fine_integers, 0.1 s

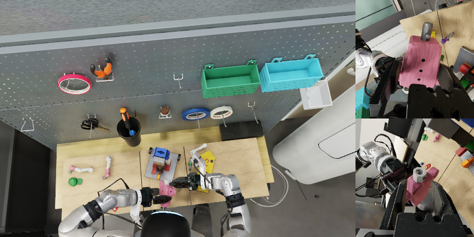R 216 10 217, -7 96 -28, 38 -23 -89, 37. L 171 37 188, 18 -84 -51, 43 53 -73, 57. Camera 75 -10 1257, 36 2 -93, 8 -100 1
21637,1002,21710,-18124,-4135,-2046,3662,17133,3739,18849,4233,24070,-12917,5729

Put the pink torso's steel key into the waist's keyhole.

21775,2124,21405,-18125,-4119,-2109,3671,17107,3756,18841,4214,24077,-12916,1709
